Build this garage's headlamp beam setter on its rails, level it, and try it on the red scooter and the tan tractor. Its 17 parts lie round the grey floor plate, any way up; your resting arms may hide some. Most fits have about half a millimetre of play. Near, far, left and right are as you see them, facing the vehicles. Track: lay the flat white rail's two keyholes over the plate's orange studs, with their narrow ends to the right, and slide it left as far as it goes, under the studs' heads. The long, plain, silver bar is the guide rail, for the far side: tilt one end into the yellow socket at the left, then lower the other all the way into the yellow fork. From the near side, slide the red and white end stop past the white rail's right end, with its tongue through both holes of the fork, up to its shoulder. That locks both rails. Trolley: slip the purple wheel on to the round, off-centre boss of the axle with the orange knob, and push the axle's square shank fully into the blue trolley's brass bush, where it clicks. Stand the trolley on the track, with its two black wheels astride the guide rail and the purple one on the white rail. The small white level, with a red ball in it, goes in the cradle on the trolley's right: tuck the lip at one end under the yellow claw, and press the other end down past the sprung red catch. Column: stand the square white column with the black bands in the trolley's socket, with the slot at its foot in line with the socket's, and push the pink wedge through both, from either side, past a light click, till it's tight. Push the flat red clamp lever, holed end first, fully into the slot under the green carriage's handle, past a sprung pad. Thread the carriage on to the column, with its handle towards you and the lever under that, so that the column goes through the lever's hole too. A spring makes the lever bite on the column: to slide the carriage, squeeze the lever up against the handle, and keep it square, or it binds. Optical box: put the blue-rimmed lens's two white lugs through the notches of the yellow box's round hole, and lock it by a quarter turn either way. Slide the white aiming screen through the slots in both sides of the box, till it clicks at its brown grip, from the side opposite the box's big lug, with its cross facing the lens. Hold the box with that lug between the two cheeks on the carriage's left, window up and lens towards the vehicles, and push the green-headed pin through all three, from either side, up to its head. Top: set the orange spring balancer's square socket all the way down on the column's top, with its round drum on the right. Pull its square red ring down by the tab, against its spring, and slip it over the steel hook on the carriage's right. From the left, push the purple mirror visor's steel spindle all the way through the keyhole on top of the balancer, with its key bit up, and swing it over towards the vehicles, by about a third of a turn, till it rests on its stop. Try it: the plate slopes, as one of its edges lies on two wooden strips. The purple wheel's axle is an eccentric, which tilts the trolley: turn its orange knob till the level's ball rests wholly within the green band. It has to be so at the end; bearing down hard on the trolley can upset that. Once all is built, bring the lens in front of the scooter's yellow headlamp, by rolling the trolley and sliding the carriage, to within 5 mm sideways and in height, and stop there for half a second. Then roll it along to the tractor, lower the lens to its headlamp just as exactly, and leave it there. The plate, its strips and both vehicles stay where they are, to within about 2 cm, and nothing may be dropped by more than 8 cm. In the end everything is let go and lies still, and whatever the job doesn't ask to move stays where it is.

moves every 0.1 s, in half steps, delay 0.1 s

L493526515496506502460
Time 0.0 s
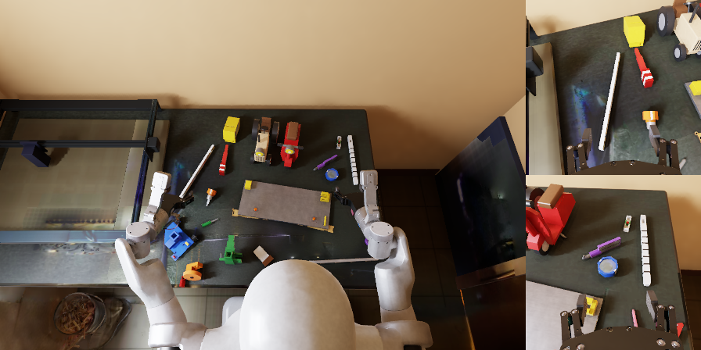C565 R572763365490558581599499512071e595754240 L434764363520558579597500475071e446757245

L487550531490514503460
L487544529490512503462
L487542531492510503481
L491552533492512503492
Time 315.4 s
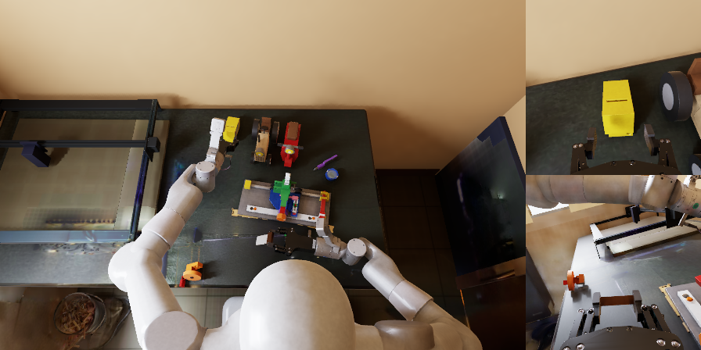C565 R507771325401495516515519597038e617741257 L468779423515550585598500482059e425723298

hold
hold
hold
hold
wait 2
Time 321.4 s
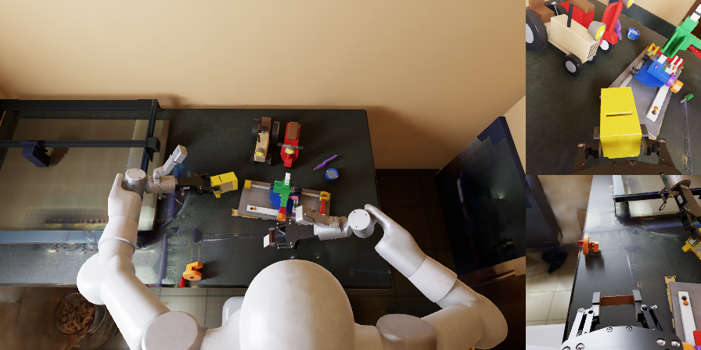C565 R507756322408539496498505600038e627725269 L461777373589541519536462415046e411716290

L505506450502516498490
L510506453504514500490
L518504437508518501490
L519506423508522501490
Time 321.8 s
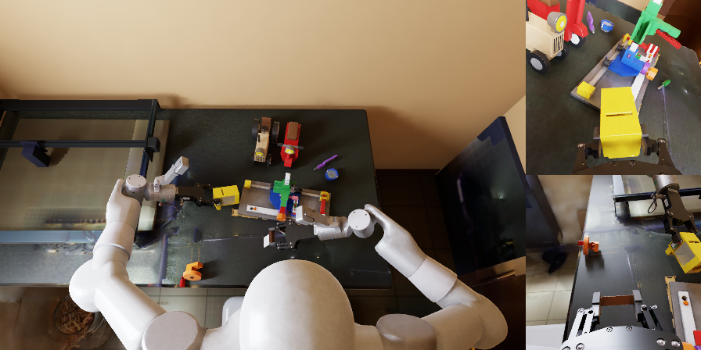C565 R507756322408539496498505600038e627725269 L463777361591539509524465410046e407716286

L511504451504514500490
L516502453506512503490
L526502440512516505490
L531502427513518507490
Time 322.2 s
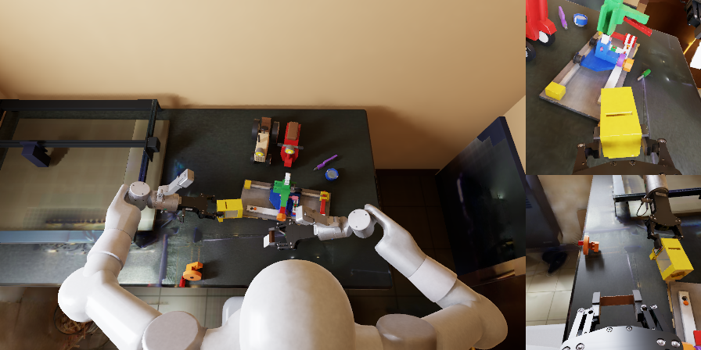C565 R507756322408539496498505600038e627725269 L467777350591541501514470406046e403714281

L518500454508512505490
L522498456509510507490
L535500447515512513490
L542496436517514516490
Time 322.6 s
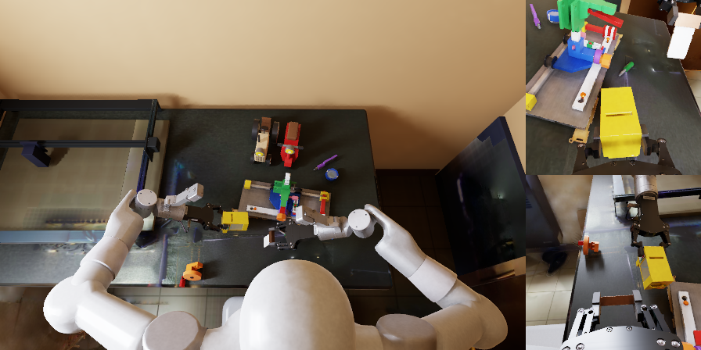C565 R507756322408539496498505600038e627725269 L472778340589546497507479402046e398711275

L546494440517512516490
L549492444516510518490
L545492454513508515490
L546488462507504507490
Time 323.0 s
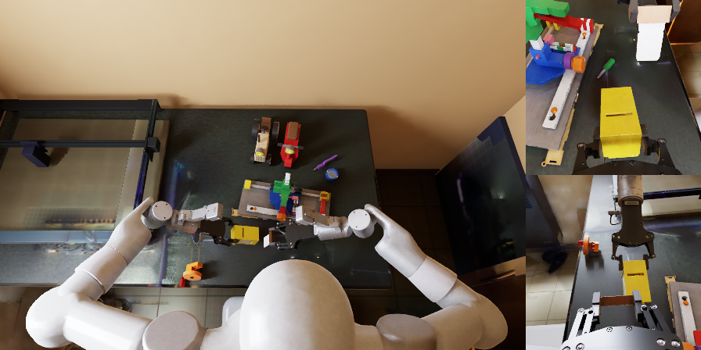C565 R507756322408539496498505600038e627725269 L481777329582557496502491400046e394706269

L545488470
L543490472
L532494475
L522498482
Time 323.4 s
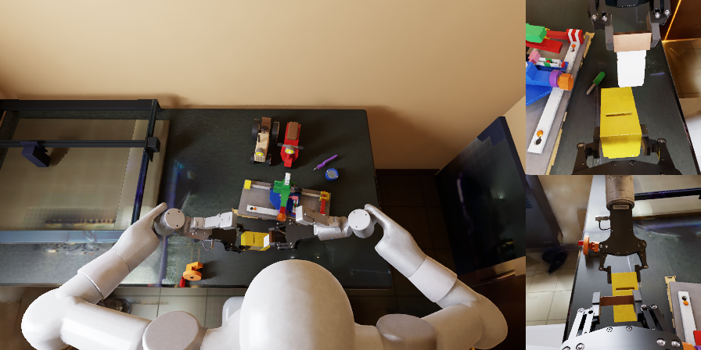C565 R507756322408539496498505600038e627725269 L490775324581559497501494400046e393705268

L517498488
L517498490
L517496490
L515498491
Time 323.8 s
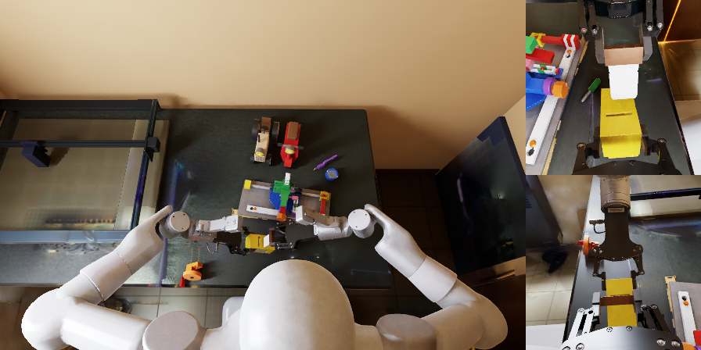C565 R507756322408539496498505600038e627725269 L494774322581559497501494400046e393705268

L513498493
L513498493
L513498493
L513498493
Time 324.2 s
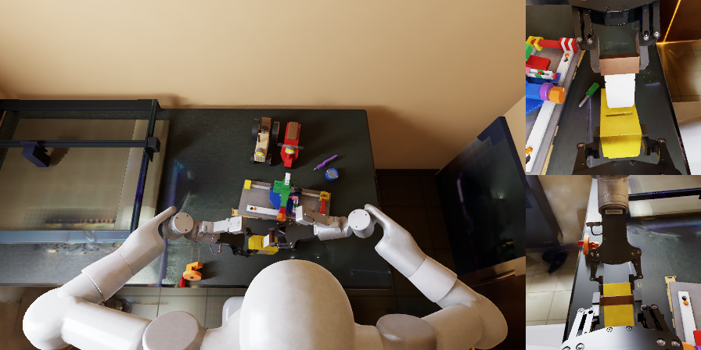C565 R507756322408539496498505600038e627725269 L496773321581559497501494400046e394705268

L509500495
L504500496
hold
hold
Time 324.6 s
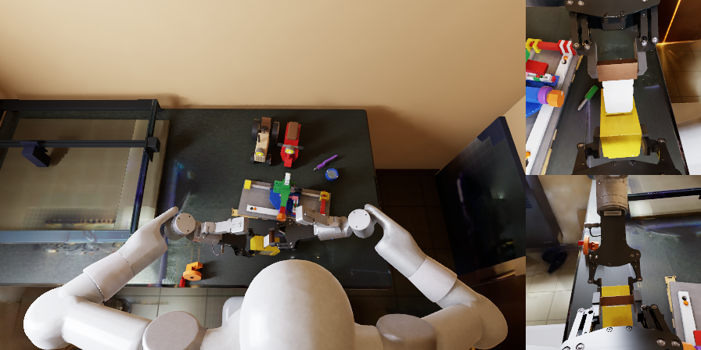C565 R507756322408539496498505600038e627725269 L497773320581559497501494400046e394706268

R498502500501500494490
R498504500501500488490
R496504502503498492490
R494506501
R494506501
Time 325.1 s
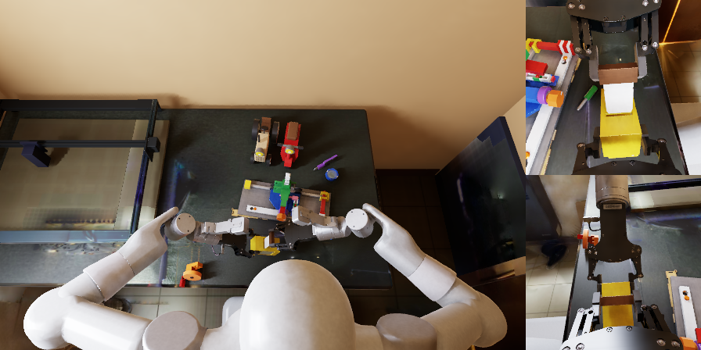C565 R507757321410544495498506600038e627725270 L497773320581559497501494400046e394706269

R494508501
R494510501
R496508502
R498504502
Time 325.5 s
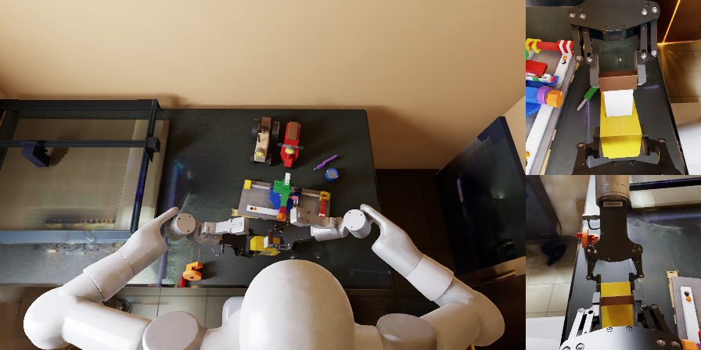C565 R506759321410544495497505600038e626726271 L497773320581559497501494400046e394706269

hold
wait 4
R496510500
R492520499
R490526497
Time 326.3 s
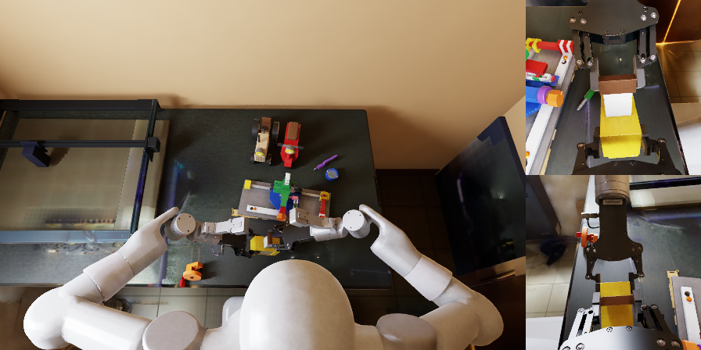C565 R506761321410544495497505600038e625727271 L497773320581559497501494400046e394706269

R490526499
R494516499
R494514499
R494514499500500498490
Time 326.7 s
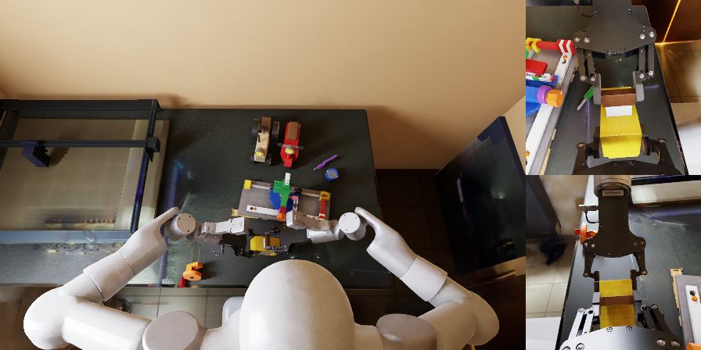C565 R504765321410544495497505600038e624729271 L497773320581559497501494400046e394706269

R494516499
R496508500
R496510502
R496512502
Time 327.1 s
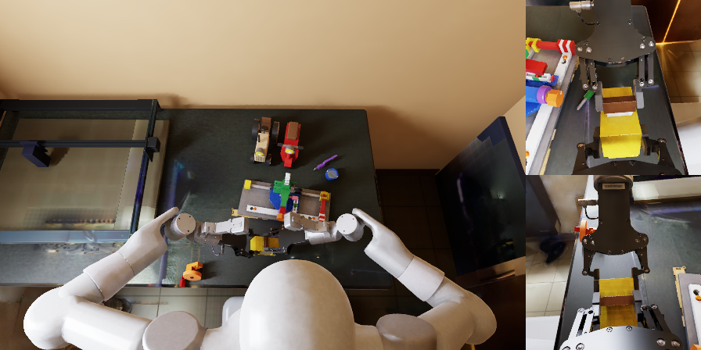C565 R503767321411545495497505600038e623730271 L497773320581559497501494400046e394706268

R496514500
R496512500
R498510500
R498508500
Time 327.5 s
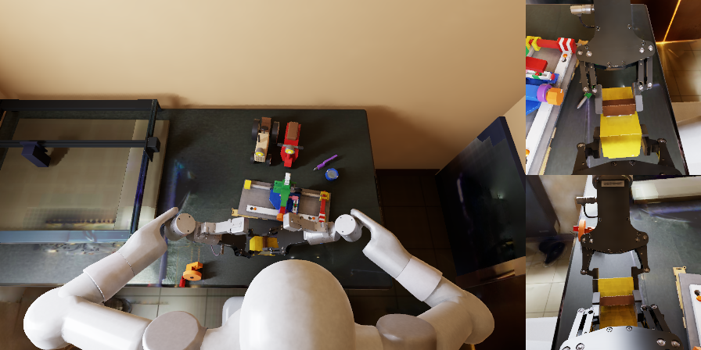C565 R502769321410544495497505600038e622730271 L497774320580560497501494400046e394706268

R500506500
R500506500 L502496498
R500506498 L504496498
R500506498 L504496498
R500506500 L504496498
R500506500 L504496498
R500506500 L504496498
R502504500 L504496498
R502504500 L504496498
R500504500 L504496498
R500504500 L504496498
R500508498 L504496498
R500510498 L504496498
R500510500 L504496498
R500510500 L504496498
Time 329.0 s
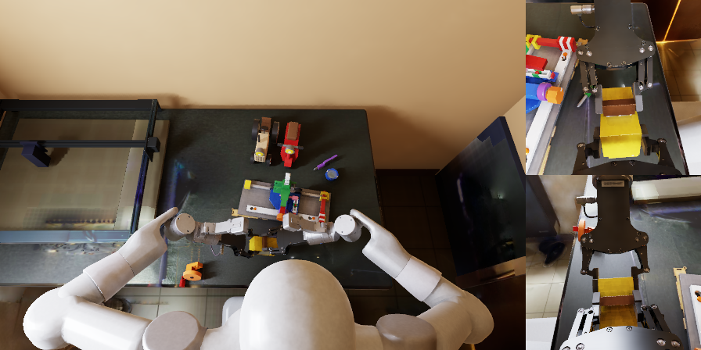C565 R502769321410544495497505600038e622731271 L497774320580560497502494400046e394706268

R500508498 L504496498
R500508498 L504496498
R500508498 L504494498
R500508498 L504494498
R500508500 L504494498
R500504500 L504498500
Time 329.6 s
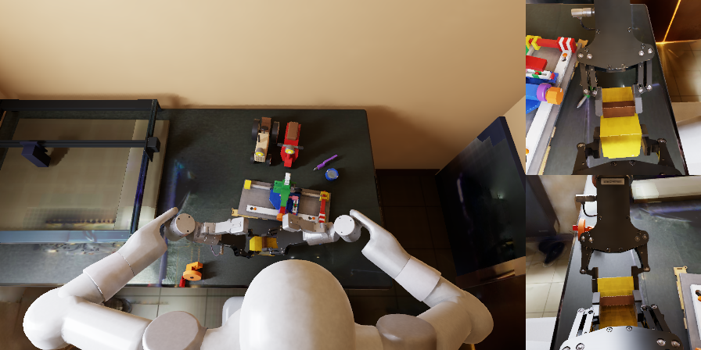C565 R502770321410544495497505600038e622731271 L497774320580560497501494400046e394706268

R500504500 L504498500
R502504500 L504496500
L502496500
L502496500
L504496500
L504496500
L502496500
L502496500
L504496500
L502498500
R500502500 L500500500
R500502500500502498514
R502502500500502498508
R502502500500500498506
hold
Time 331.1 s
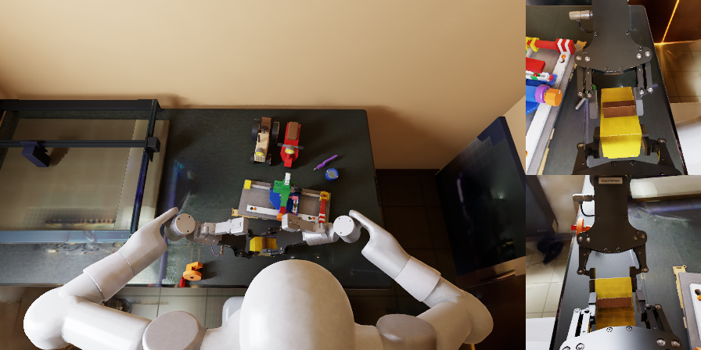C565 R502770321411545496498505600046e622731271 L497774320581559497501493400046e394706268

hold
hold
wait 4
R528486501
R554474503
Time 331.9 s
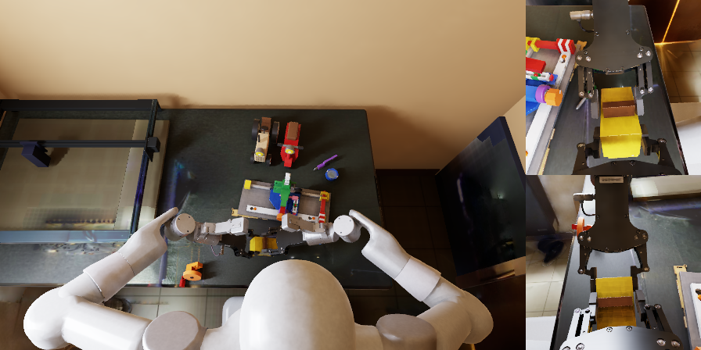C565 R503770320411545495497505600045e622730271 L497774320581559497501494400046e394706268

R551474509
R544476528499506492513
R542472544495512485514
R541466556500514484510
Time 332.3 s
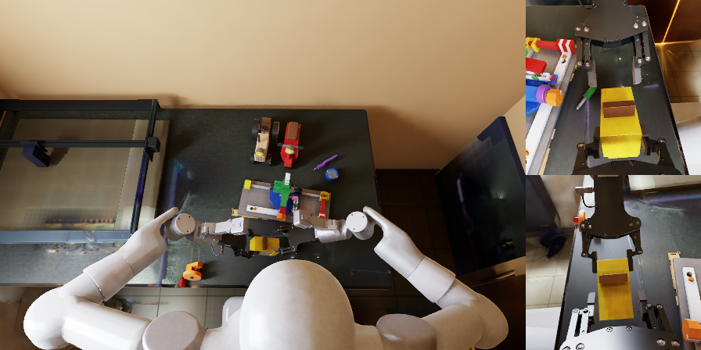C565 R512767323413549496500508600053e627725270 L497774320581559497501494400046e394706268

R543470556500510484500
R545472560499510486500
R546474563501512486500
R547478561501510486500
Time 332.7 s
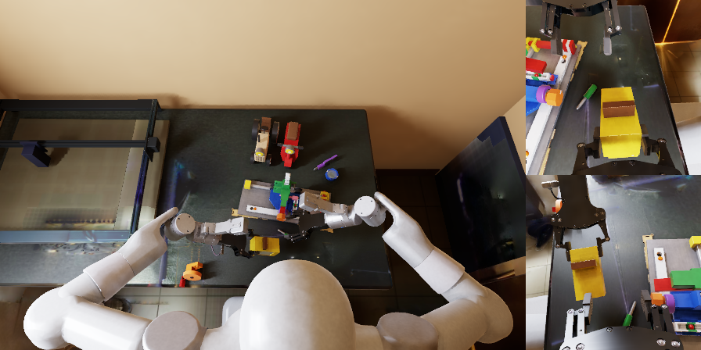C565 R521762333420559501508509599059e628720273 L497774320581559497501494400046e394706268

R548480563499510486500
R546480563499510488500
R545482560499510488500
R545486560499510486500
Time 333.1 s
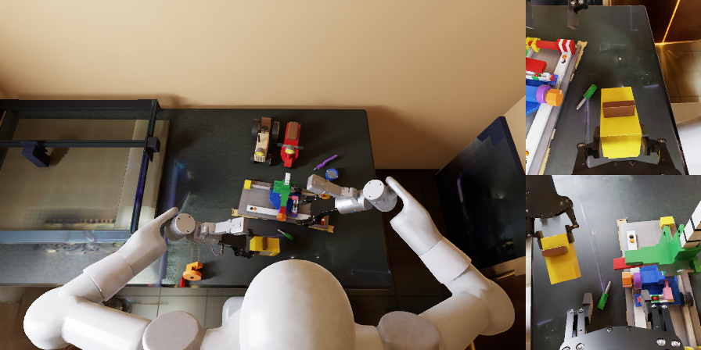C565 R531760344427568505516510598059e629717277 L497774320581559497501494400046e394706268

R543488558499510488500
R543490558499510488500
R547494559499510486500
R543492558499508488500
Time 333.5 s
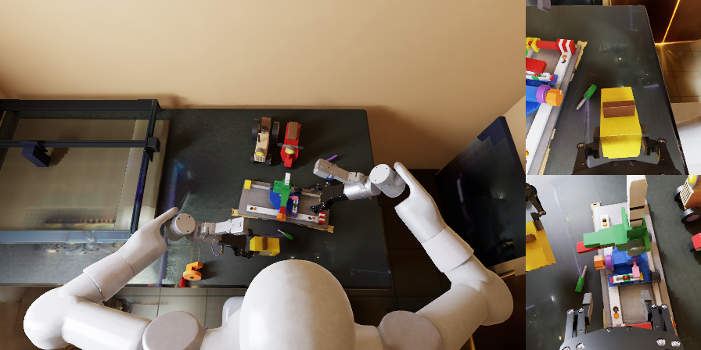C565 R541760355435575509524510597059e627713282 L497774320581559497501494400046e394706268

R543494558499508488500
R545498560499510486500
R541500558499510488500
R539504558499510488500
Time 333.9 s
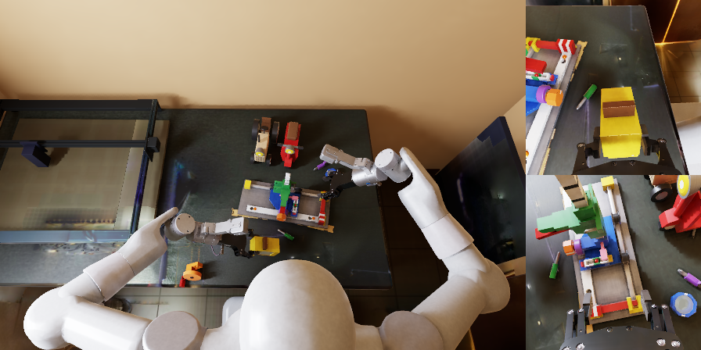C565 R550760366443582511531509595059e625710288 L497774320581559497501494400046e394706268

R541510558497510486500
R539510556497510486500
R537516556498510484500e476470538
R535524554498512482500e474470540
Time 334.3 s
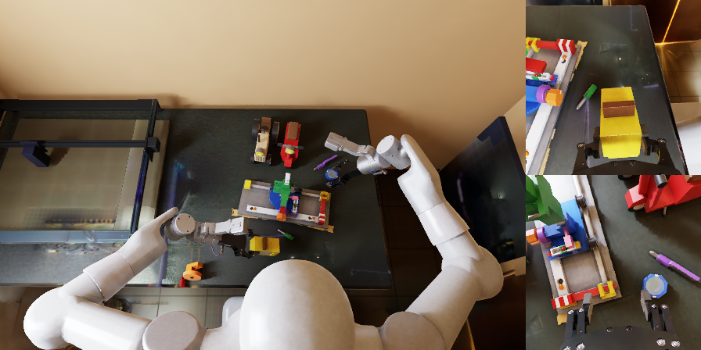C565 R559764377454588513539508592059e621707294 L497774320581559497501494400046e394706268

R535524554498510482500
R524530544498510484500
R513534533499510486500
R506532523499508488500
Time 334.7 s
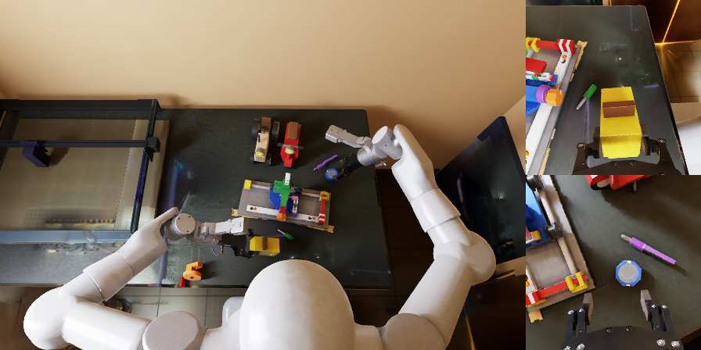C565 R567771386467593514547504588059e615704301 L497774320581559497501494400046e394706268

R506526519499506490500
R501516512499504494500
R497514508498502496500e489490511
R497514508500502496500e491490511
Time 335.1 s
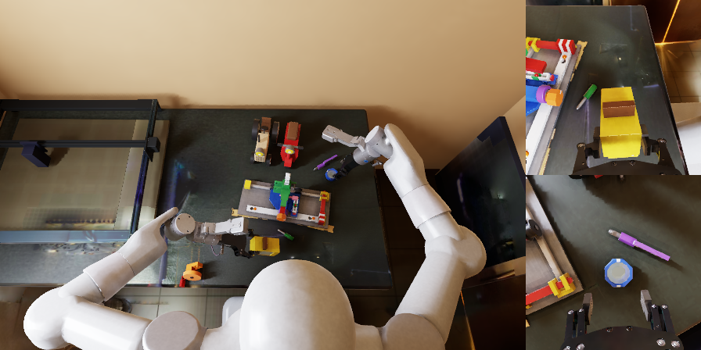C565 R568776388474595514551502586059e611705304 L497774320581559497501494400046e394706268

R499512508500502496500
R495510506500502496500
R496512504500502496500
R496514504498502498500
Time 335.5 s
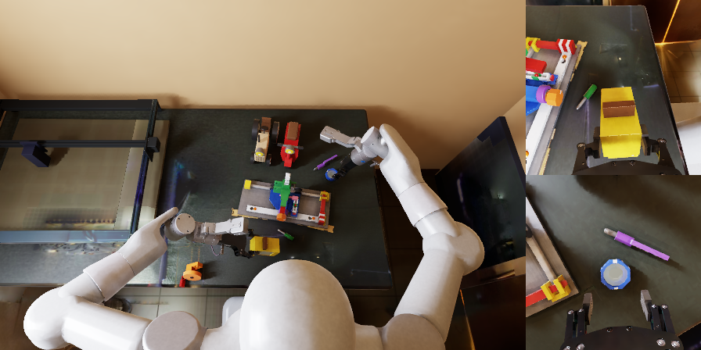C565 R568779389477596514553500585059e609704305 L497774320581559497501494400046e394706268

R498514504498502498500
R498510502
R496504500
hold
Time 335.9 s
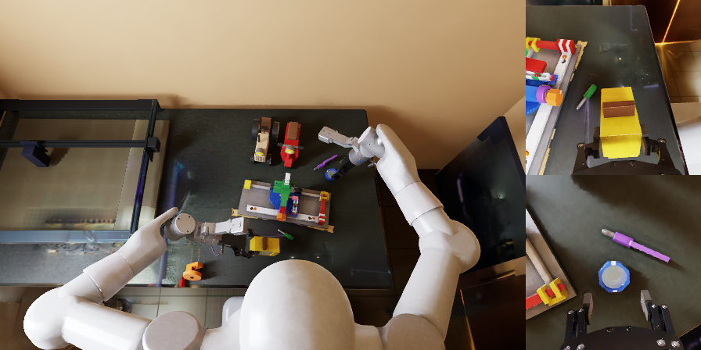C565 R568781390479597514554500584059e608704306 L497774320581559497501494400046e394706268

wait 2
R494520503
R489534505
R488538503
R488530503
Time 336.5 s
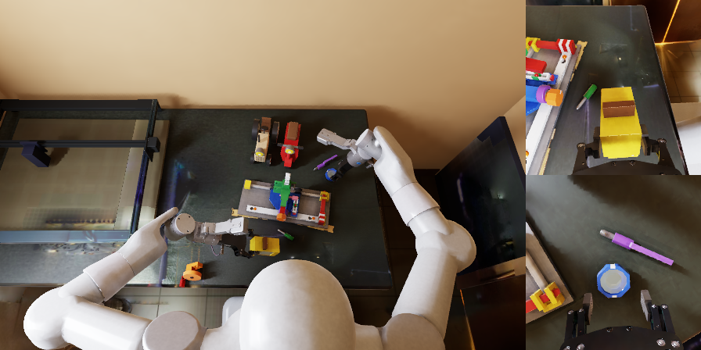C565 R568785390480597514554499584059e606706307 L497774320581559497501494400046e394706268

R492518501
R492514501
R492514503
R492514503
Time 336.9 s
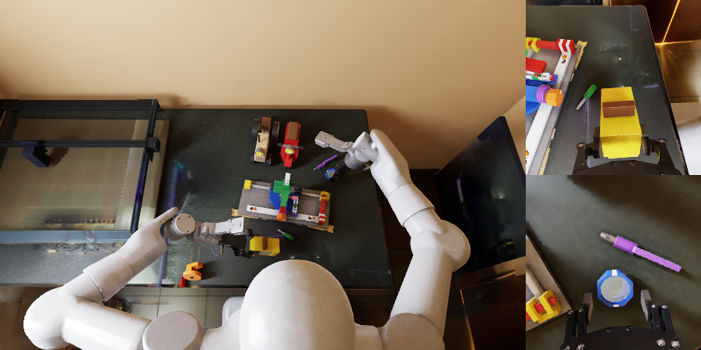C565 R567790391480597513554499584059e604708307 L497774320581559497501494400046e394706268

R492512503
R494512503
R492512503
R494508501
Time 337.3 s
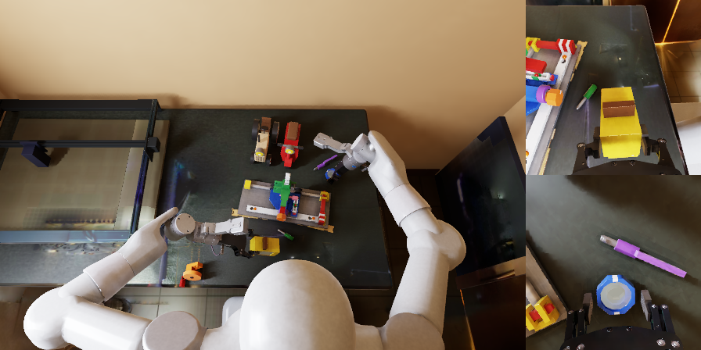C565 R566792391480597513554500584059e602709307 L497774320581559497501494400046e394706268

R494504501
R496502502502500502460
R496500502502500502460
R496498502500500502460
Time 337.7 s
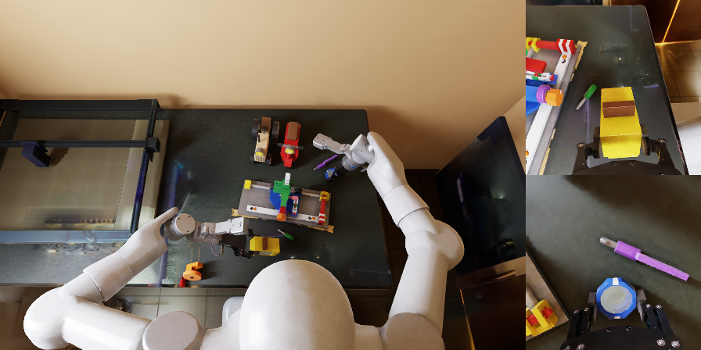C565 R566794391480597514554499584046e602710308 L497774320581559497501494400046e394706268

R498498502500500500460
R498498502500500500460
R496498502500500500460
hold
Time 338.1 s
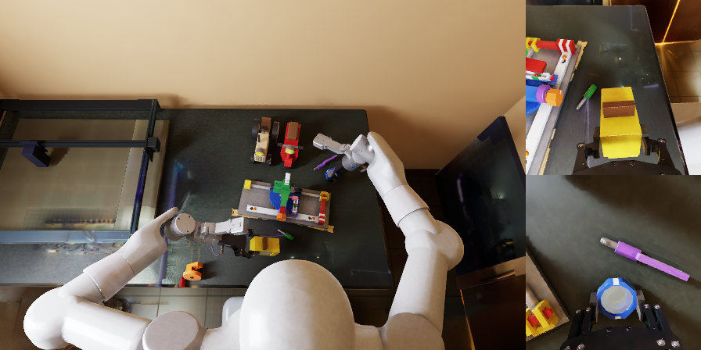C565 R566794391479597514554500584044e602710308 L497774320581559497501494400046e394706268

hold
hold
hold
R500464500
R500428500
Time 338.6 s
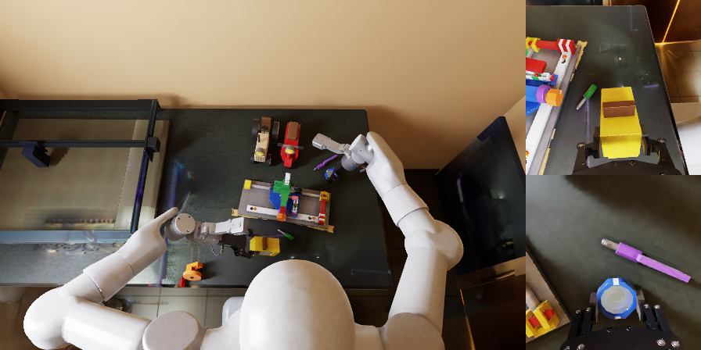C565 R565793391479597513554500584044e602709308 L497774320581559497501494400046e394706268

R501442506
R503476506
hold
hold
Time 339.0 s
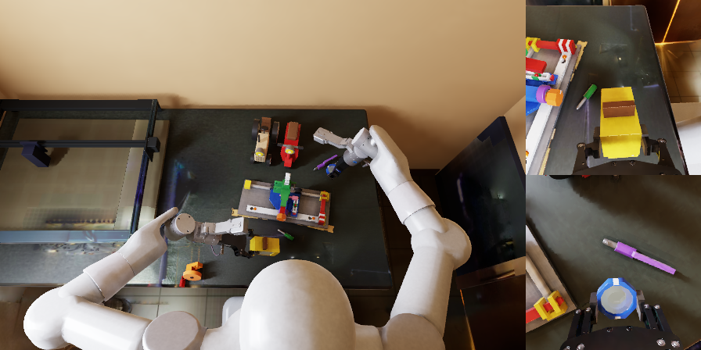C565 R565785391479597514554500584044e605706307 L497774320581559497501494400046e394706268

R486488477497502514490 L500492500509500491490
R470476453493506528490 L498486500518498482490
R478480458494506524490 L496490498515498485490
R480482454494506522490 L496490496513498487490
R469474445494506526490 L498486498516498483490
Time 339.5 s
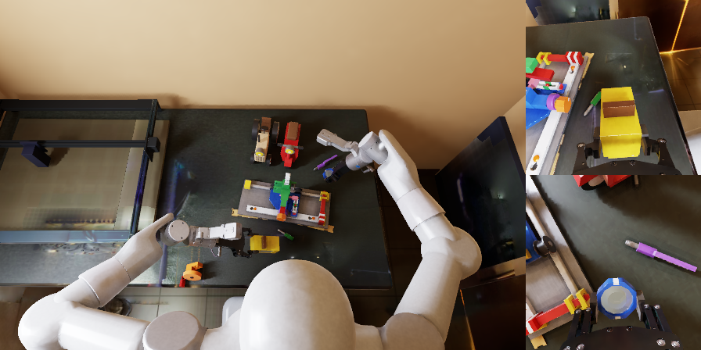C565 R560780384466593511556511582044e611708302 L497771320586551504502504400046e392705265

R471472441494506526490 L496488498516498483490
R473472441492506523490 L496488498515498485490
R471472441492506523490 L496488498515496485490
R471470441494506524490 L494488497515496485490
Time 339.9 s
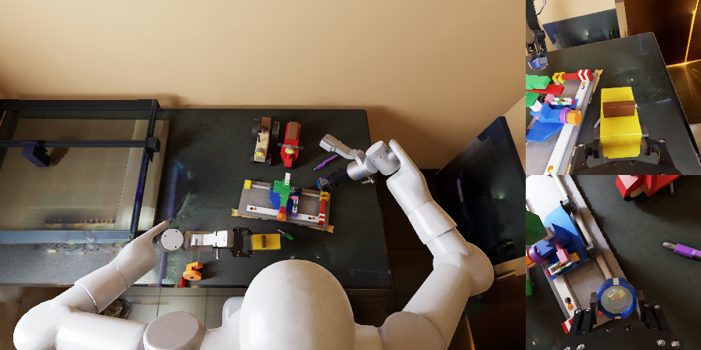C565 R553774373450586508556525579044e618711295 L497767321591539510504516401046e391704262

R484484458497504514490 L496494496509498491490
R484484458495504514490 L496492498509498491490
R473474447494504520490e528500462 L496486500513498485490
R472470439494504522490e532500455 L494488497515498485490
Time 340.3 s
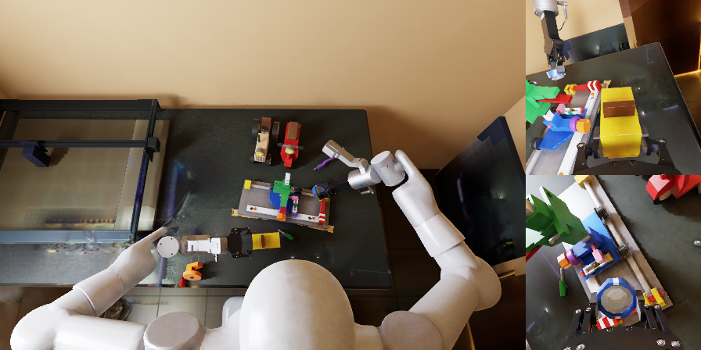C565 R547769363439579507554535576044e623714288 L497765320594529515508525403046e391704260

R488484461497504512490 L496496498509498491490
R484484460497504514490 L498492498509498491490
R473474449494504520490 L498486500513498487490
R470472439492506521490 L496486498516498483490
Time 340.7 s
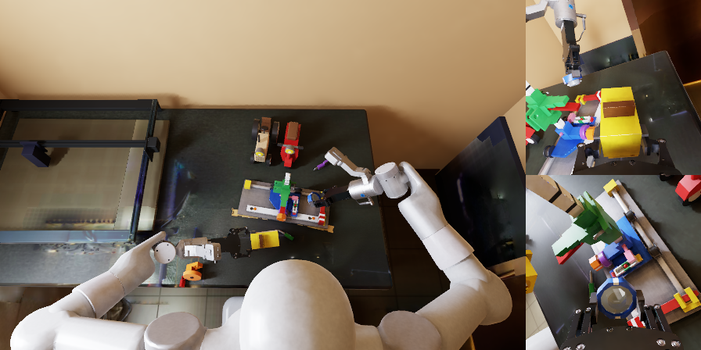C565 R543764354430572506552544573044e628714281 L496762320596520519511533406046e391705259

R482484460495504514490e521490472 L498494498509500489490
R480486458495504516490e521484472 L498494498509500491490
R472476453496506520490 L498486500515498485490
R465472442494504524490 L498486500518496484490
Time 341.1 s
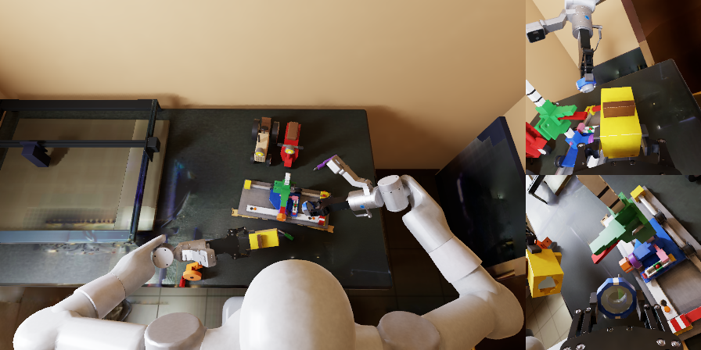C565 R537759345422562506548554570044e631714274 L495760320597509520515541410046e392706259

R482488460495502514490 L498492500509498491490
R479488462495504516490 L498492500509500489490
R466476455494508524490 L498484502518498484490
R465480448494506524490 L498488500516498483490
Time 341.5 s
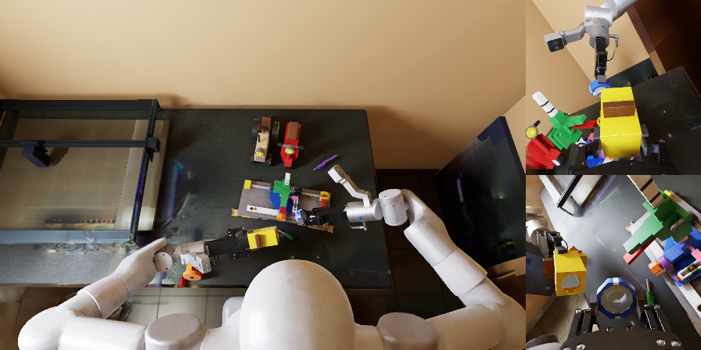C565 R531754336414550507542562566044e634714267 L495757320598498522520548415046e392709259

R468488457492506523490 L498494500507498491490e507522491
R471492465492506521490 Le503514490
R475494469494504520490
R478494476495504516490
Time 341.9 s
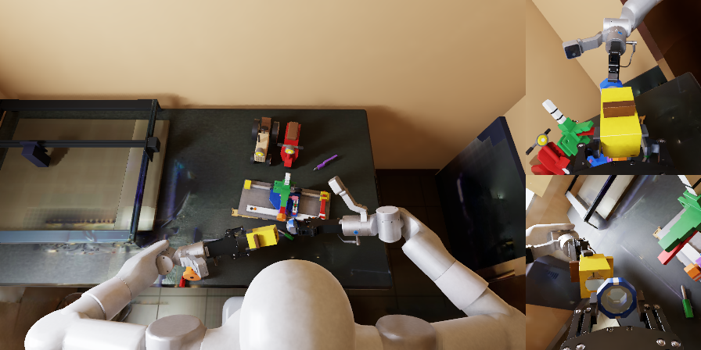C565 R524751328407536508533571562044e636714261 L494756320597491523524551417046e394713258

R479498484495504514490
R483500488495504514490
R483500490495502514490
R487502493497502512490
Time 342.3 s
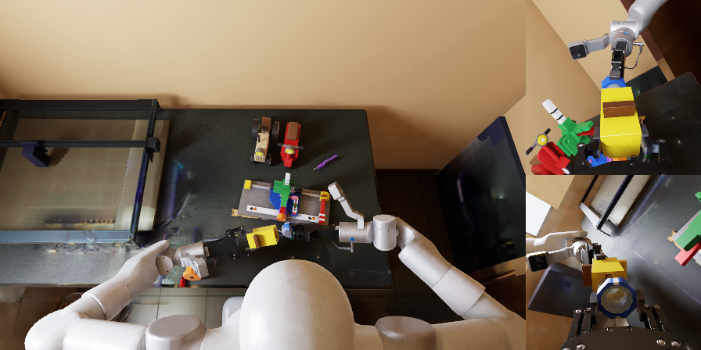C565 R520750325404527509528576559044e635715259 L494756320597491523524551417046e394713258

R486502495497502510490
R488502495497502508490
R488500495497502510490
R490500497497502508490
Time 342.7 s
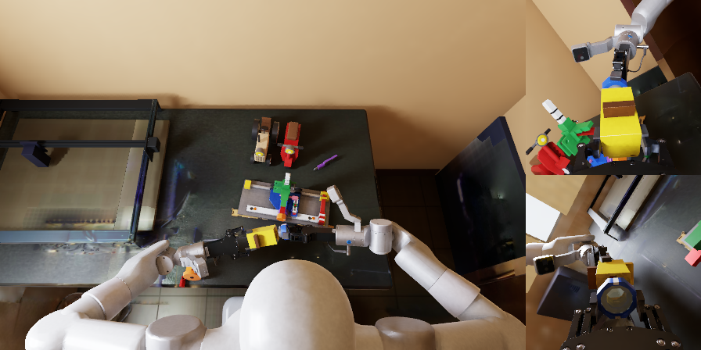C565 R518750324403521510523579557044e634718259 L495756320597491523524551417046e394713258

R494502497
hold
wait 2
R500500500
R502500498
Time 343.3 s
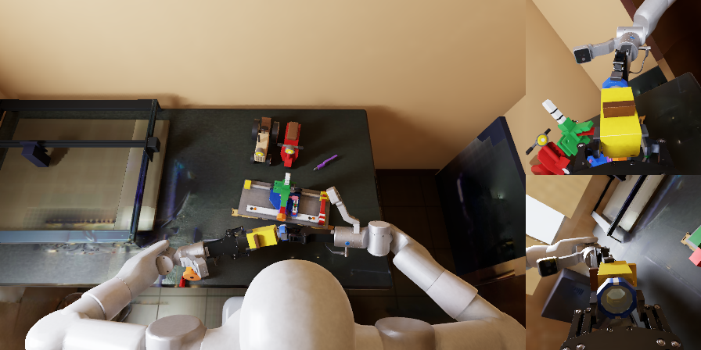C565 R517751324402519510522580556044e634719259 L495756320597491523524551417046e394713258

R494502497
R488504499
R486504497
R486502499
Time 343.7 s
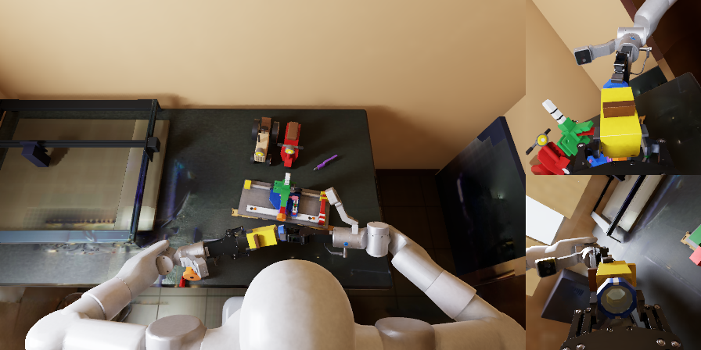C565 R516751323402519511522580556044e633720259 L495756320597491523524551417046e394713258

R486502499
R484504498
R490502499
hold
